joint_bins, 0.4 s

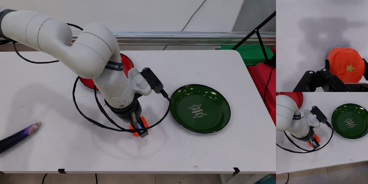R joints -136 -63 -12 -115 -73 -75 54, 449 -29 34, 22 -13 -97, -52 -86 0, 57. Camera 151 -213 643, 54 34 -77, 51 -86 -2

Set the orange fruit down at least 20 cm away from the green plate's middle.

126 128 127 127 125 130 129 48
